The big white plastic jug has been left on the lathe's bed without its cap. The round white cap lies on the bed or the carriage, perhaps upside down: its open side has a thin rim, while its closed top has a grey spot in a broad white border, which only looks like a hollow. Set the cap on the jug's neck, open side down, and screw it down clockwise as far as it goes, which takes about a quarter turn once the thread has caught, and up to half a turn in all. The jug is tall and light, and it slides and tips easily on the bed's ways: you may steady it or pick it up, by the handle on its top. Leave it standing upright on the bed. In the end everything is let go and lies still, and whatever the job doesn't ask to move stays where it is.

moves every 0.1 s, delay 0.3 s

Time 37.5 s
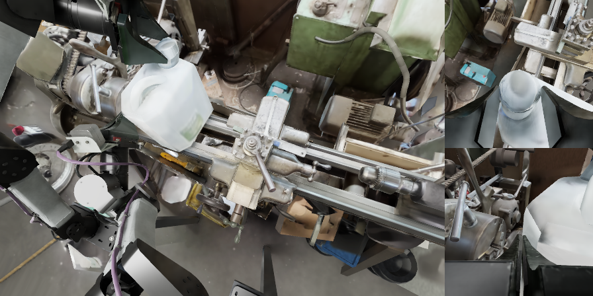C571 R422608312502478597600499498000 L457588331589544493493498400050

L497501498
R499501500 L496500498
R498502500 L496500498
R498502500 L495500498
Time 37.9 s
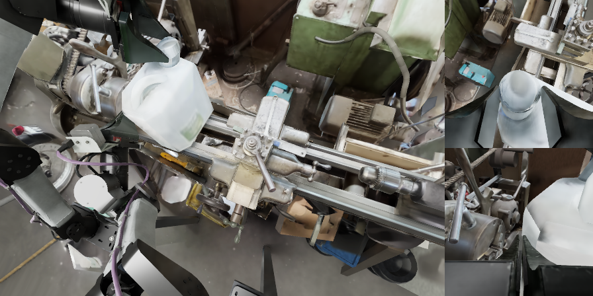C571 R422607312503478597600500497000 L457589332590544494495497400050

R496502499 L496500498500501500528
R493502497 L497500498500501500528
R494500493500500500500 L495493499500500498530
R494499488501501500500 L495482499501499494507
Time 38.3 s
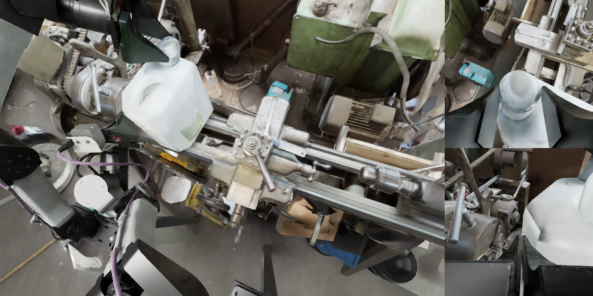C571 R422607312503478597600500497000 L457589332589544494495497400051

R492498474501502501500 L481466499502494491509
R490497462 L466450500504489489506
R487498451500500500528 L459439497507487488500
R486496447501499500528 L460437493509488488500
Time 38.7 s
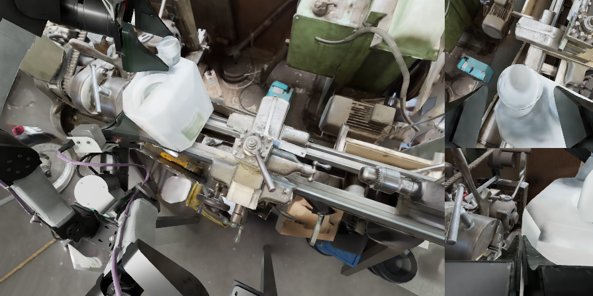C571 R424607310506477597600501494000 L456593332588547495498493400083

R486496453501498500540 L473453489508492491500
R487498460501497500540 L483469491505496493500
R487500472500496499540 L493480496503498494500
R487502479500496498532 L497484500503499495500
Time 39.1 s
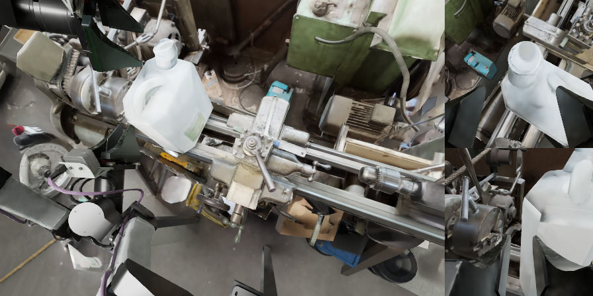C571 R422607296508478597600501492035 L442581330590542509512496401086

R486501485500495498517 L498482500504500495500
R486502488500495497507 L499478500505500494500
R485501490500495497500 L499478500505500494500
R485501491500495498500 L499478500505501494500
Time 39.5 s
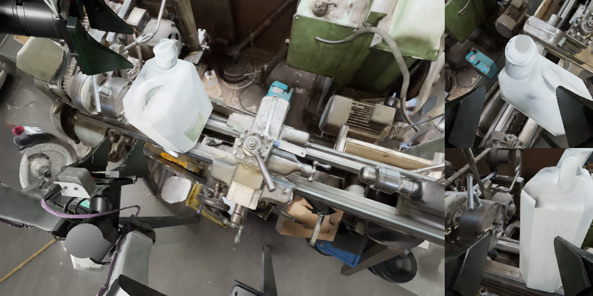C571 R422607291509478597600502492086 L440581330590543511514494401086

R485501491500495498500 L499480498505501495500
R484501491500495498500 L500483496504502496500
R486501493500495498500 L502487496502502496500
R491501496501497498500 L502492497501502497500
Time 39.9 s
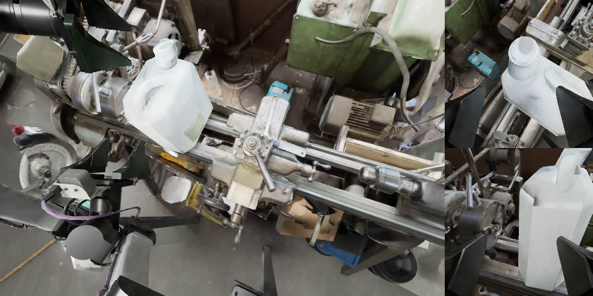C571 R422607290508478597600501492086 L440579331590541513516496401086

R495501499501498498500 L501496499
R496501501
R496501501
R496501500
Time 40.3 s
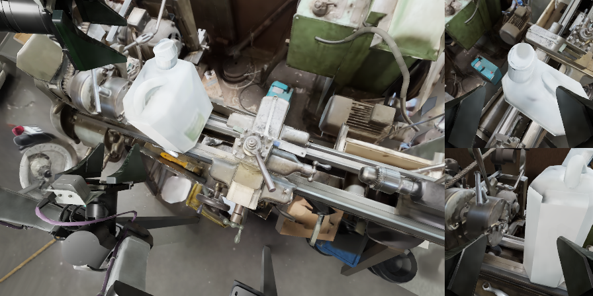C571 R420607288506478597600500494086 L440576330592538512514498401086

R497501501
R498502501
R499502501
R499503501
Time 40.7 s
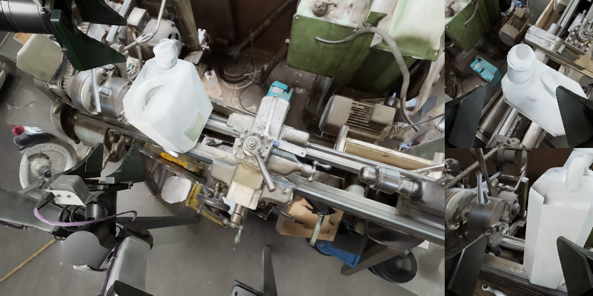C571 R419607288504477597600500495086 L440576329592537512514498401086

R499503500
R499503501
R499503501
R499503501
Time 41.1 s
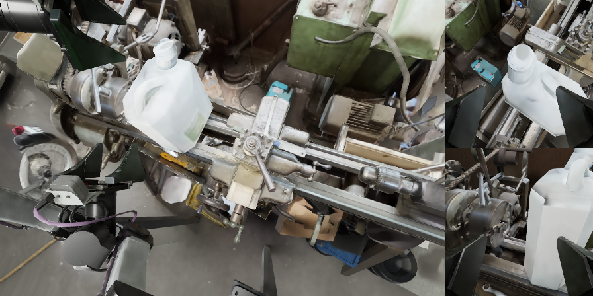C571 R419606288504477597600500496086 L440576330592537512514498401086

R499503501
R499503500
hold
hold
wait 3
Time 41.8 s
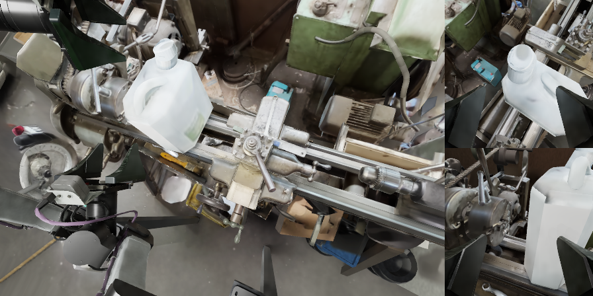C571 R419607289504477597600499496086 L440576330592537512514498401086

hold
hold
hold
hold
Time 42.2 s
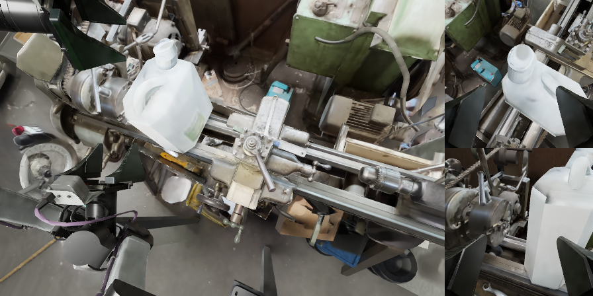C571 R419607288504477597600499496086 L440576330592537512514498401087

hold
hold
hold
hold
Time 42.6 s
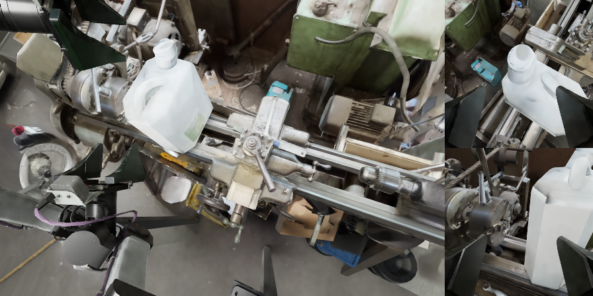C571 R419607288504477597600499496086 L440576330592537512514498401087

hold
hold
hold
hold
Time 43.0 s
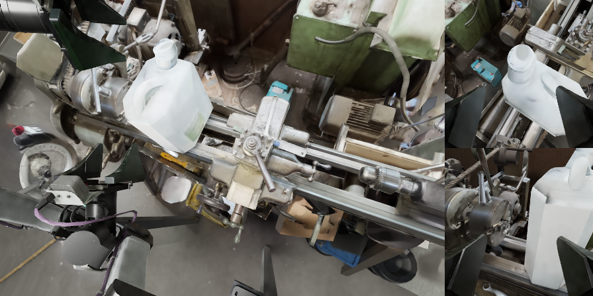C571 R419607288504477597600499496086 L440576330592537512514498401087

done
